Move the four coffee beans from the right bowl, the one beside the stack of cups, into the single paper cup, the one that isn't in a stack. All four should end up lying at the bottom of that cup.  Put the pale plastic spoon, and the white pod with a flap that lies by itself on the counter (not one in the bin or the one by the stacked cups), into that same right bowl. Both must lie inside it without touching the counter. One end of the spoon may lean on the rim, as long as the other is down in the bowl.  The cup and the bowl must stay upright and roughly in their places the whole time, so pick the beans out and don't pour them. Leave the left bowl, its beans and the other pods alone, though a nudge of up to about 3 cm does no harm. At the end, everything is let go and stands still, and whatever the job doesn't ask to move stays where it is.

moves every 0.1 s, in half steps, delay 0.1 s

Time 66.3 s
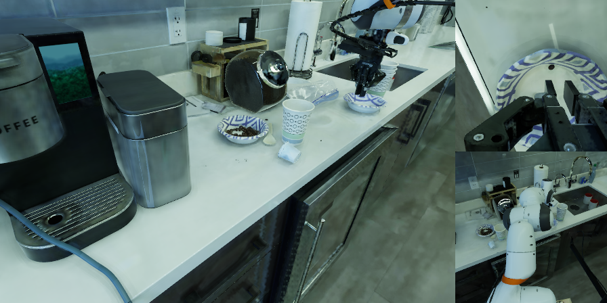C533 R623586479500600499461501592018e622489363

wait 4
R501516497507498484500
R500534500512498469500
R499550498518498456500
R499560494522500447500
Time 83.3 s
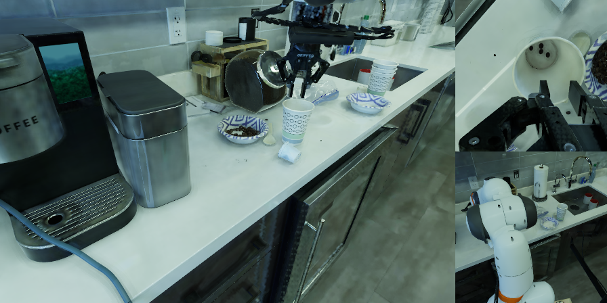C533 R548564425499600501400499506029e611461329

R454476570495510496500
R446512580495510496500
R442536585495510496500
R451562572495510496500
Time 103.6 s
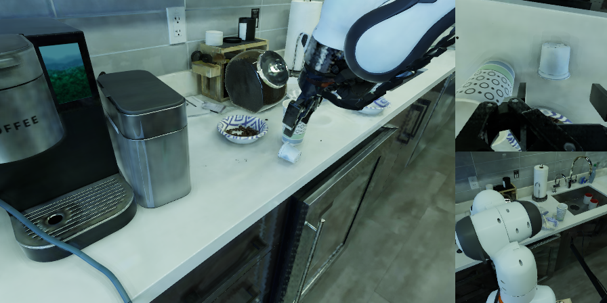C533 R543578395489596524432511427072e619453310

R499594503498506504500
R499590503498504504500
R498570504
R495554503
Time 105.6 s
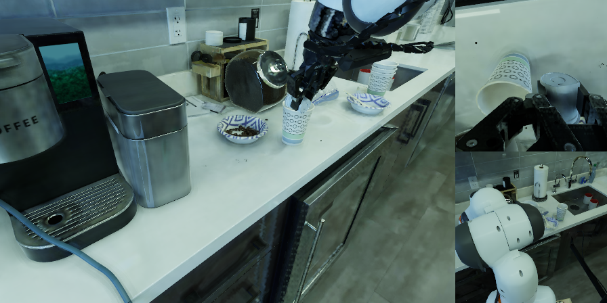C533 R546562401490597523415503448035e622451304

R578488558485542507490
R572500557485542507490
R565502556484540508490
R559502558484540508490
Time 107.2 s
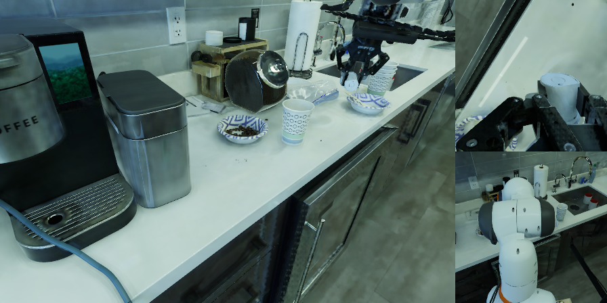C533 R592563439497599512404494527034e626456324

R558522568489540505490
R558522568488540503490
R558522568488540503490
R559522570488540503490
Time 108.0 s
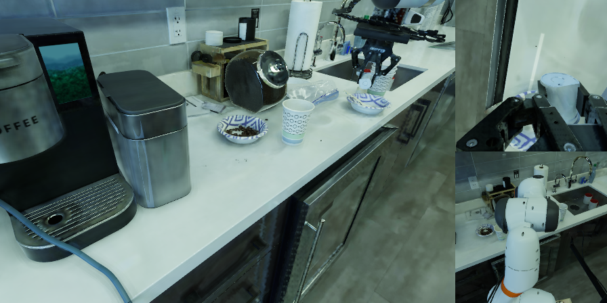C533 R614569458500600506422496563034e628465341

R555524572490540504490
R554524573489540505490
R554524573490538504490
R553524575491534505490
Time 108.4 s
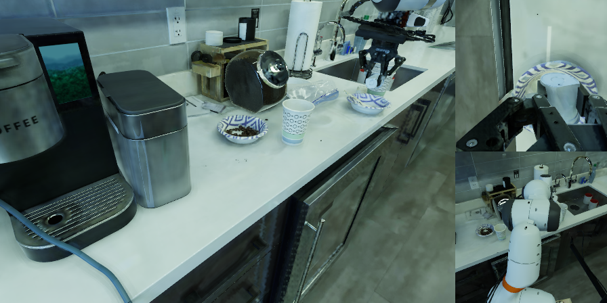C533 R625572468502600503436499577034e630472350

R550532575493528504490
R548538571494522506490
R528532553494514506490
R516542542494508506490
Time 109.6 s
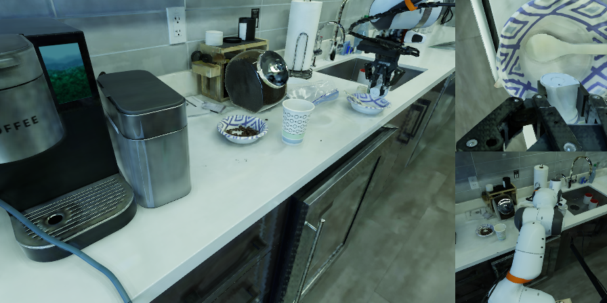C533 R640586482503600499450502586034e633491365

R487524506500500507490
R488524507501500506490
R489522509501500506490
R488518507501500506490
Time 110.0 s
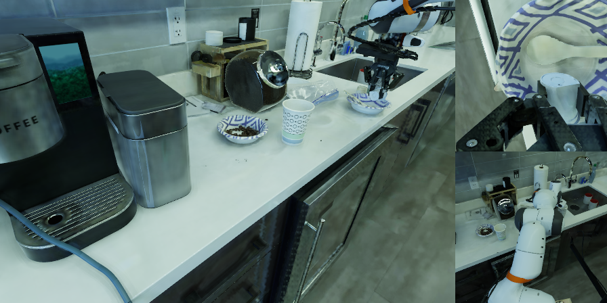C533 R640589482503600498450503587034e633492366

R488512507501500506490
R488508507501500506490
R488504507501498506490
R488504507501498506490
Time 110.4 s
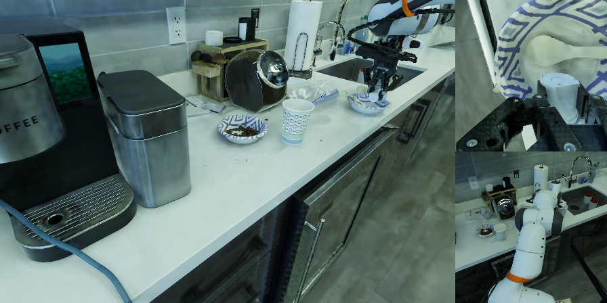C533 R640590482503600498450503587034e633493366

R488504507501498506490
R490506506
R493504504
R497504502
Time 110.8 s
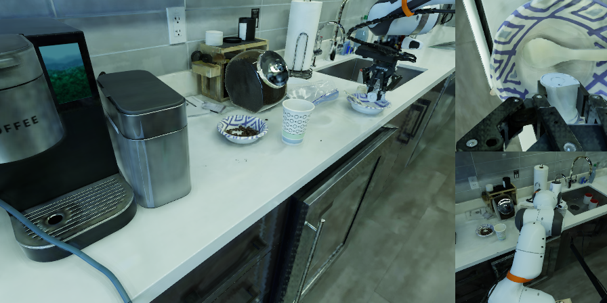C533 R639590483501600499450501587034e633493367

hold
hold
hold
hold
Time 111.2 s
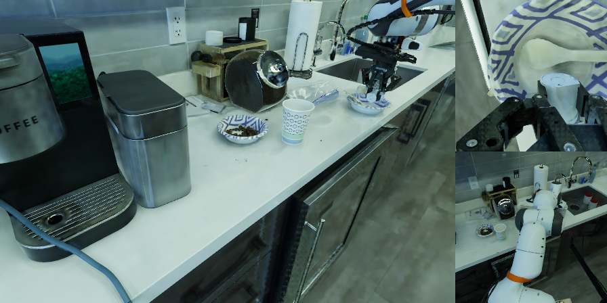C533 R638591483500600499449501586034e634494367

R498512501
R499524505
R499524505
R499522505
R499518503
R499510503500502500522
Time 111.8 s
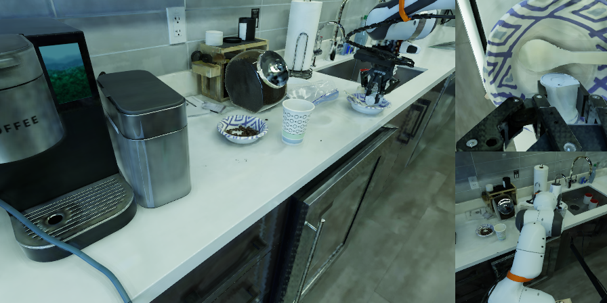C533 R638594484500600499449501586034e633496368

R498506501500502500522
R498502501500502500522
R500502500500500500515
R496508505500500500538
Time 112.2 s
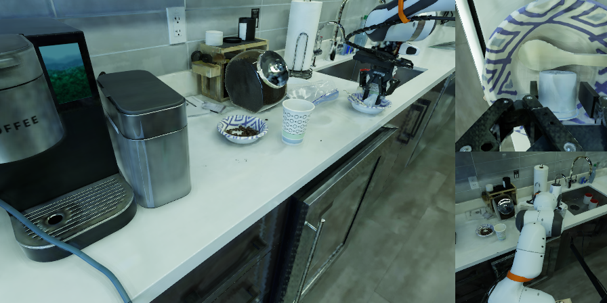C533 R638595484500600499449501586053e633496368

R494512509500500500532
R494512509499500498530
R492514510499502498520
R492512510499502498510
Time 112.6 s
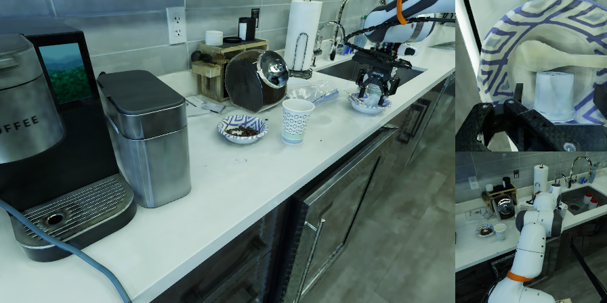C533 R637596485500600499449501586083e633498369

R490512511
R490510511
R490508511
R491504505
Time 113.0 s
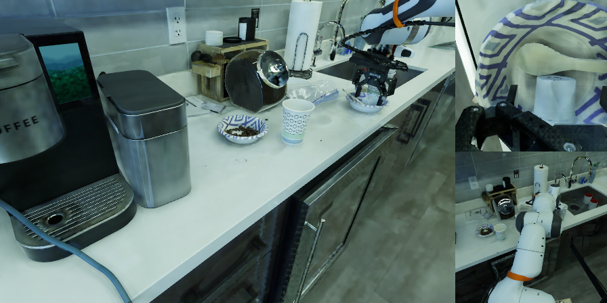C533 R636597487500600500448500586089e633500370

R496502500
R497500495
R500500493496504500500
R499498491496504500500
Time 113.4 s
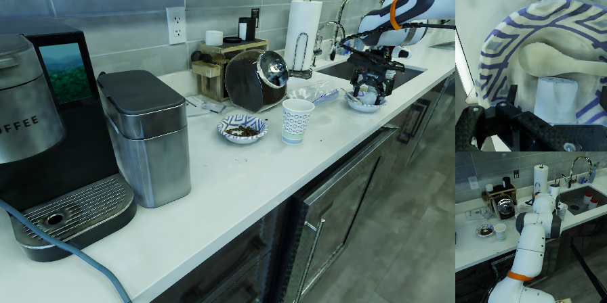C533 R635598488500600501448499585089e632502371

R501498490496504500500
R499498491
R501500495
hold
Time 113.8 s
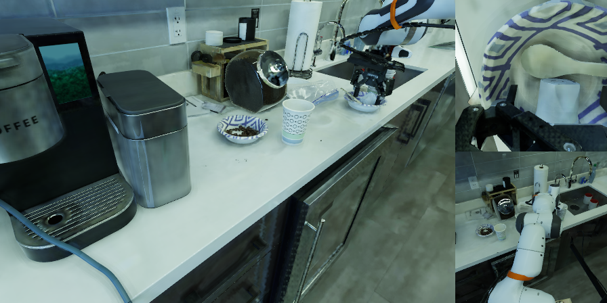C533 R635598488500600499449501586089e632502371

hold
hold
hold
R500498500500500500485
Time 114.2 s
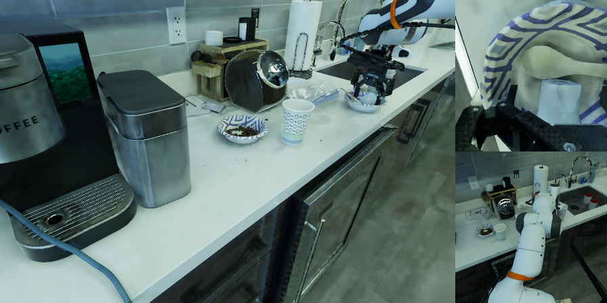C533 R635598487500600499449501586089e632502371

R500496500500500500485
R500486500500500500488
R500476500
R502448499
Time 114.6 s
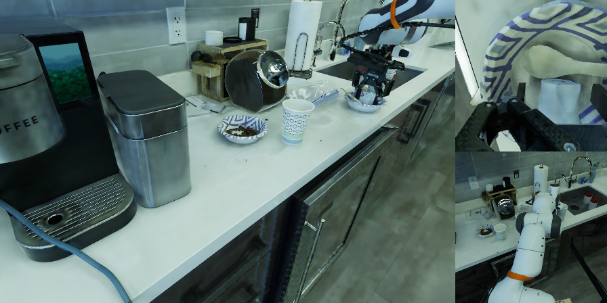C533 R635597487500600499449501586073e632502370

R501422497
R501384490
R498352482
R499332472
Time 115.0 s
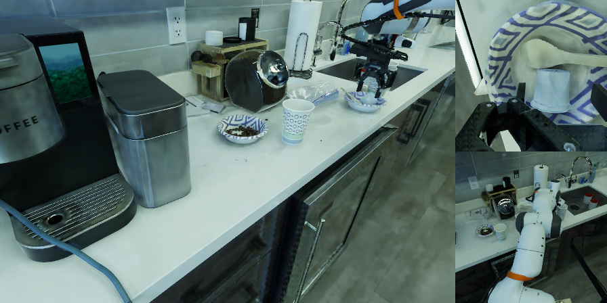C533 R635588488500600499449501586073e633500370

R499324463
R499356461
R499388463
R499438472
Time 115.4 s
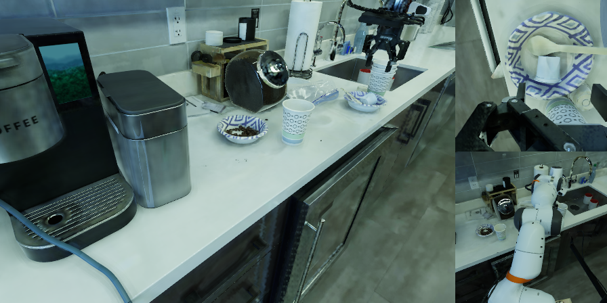C533 R635563486500600500449500586073e633491365

R502476480
R501496486
R502504487
R500502488
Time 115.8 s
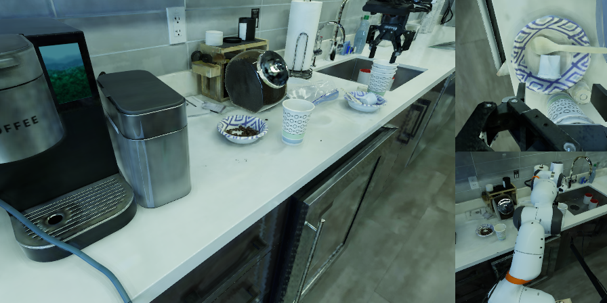C533 R635558484499600499449500586073e633488364

R500502488
R501500490
R499496491
R501494495
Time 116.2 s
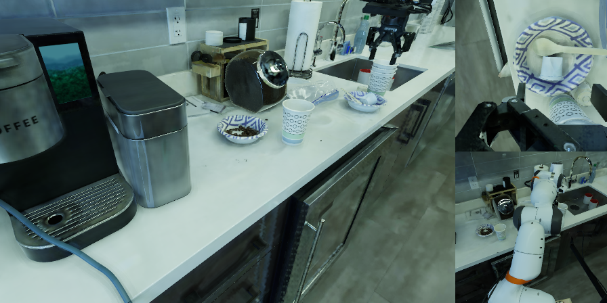C533 R635559483499600498450501586073e633488364

R501492497
R502496499
hold
R500502504
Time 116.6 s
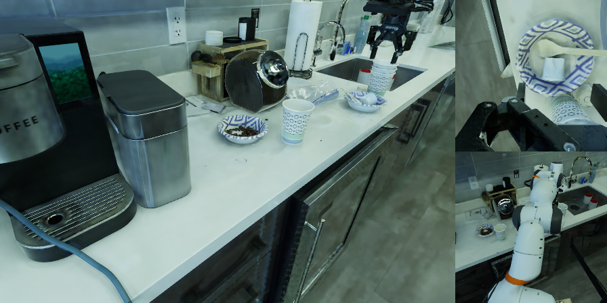C533 R635558482500600498450501586073e632487363

R501504506
R501502506
R500502504
R502502503
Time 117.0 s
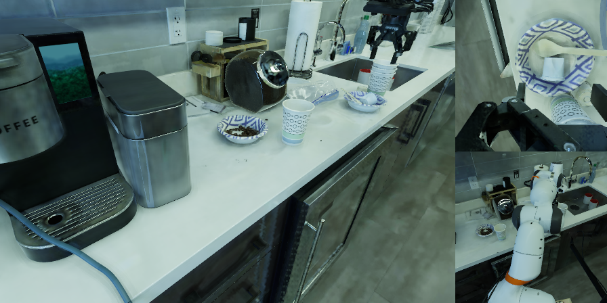C533 R635558482500600499450501586073e632486362

R502502503
hold
hold
hold
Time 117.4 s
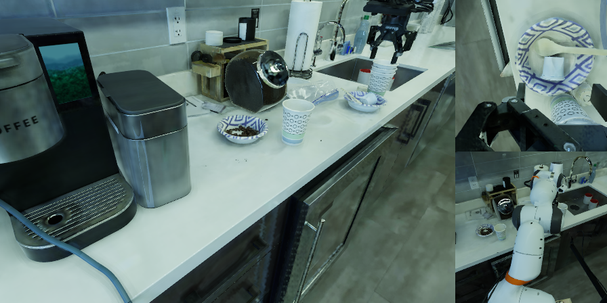C533 R635558482500600499449501586073e632486362

hold
hold
hold
hold
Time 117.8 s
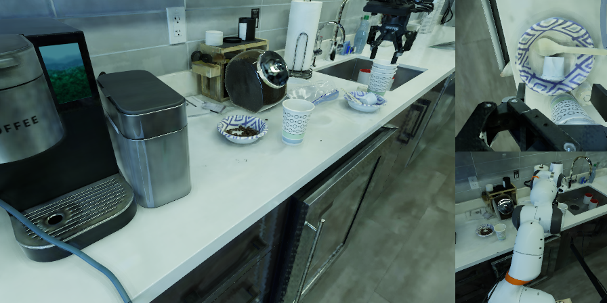C533 R635558482500600499449501586073e632486362

hold
hold
hold
hold
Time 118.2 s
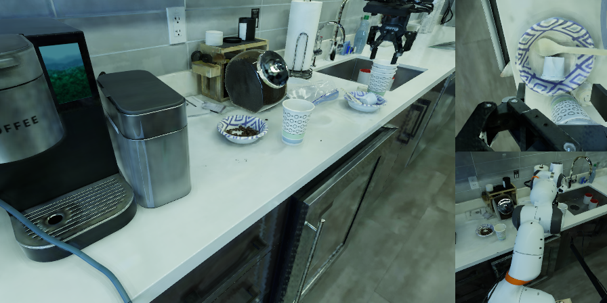C533 R635558482500600499449501586073e632486362

done
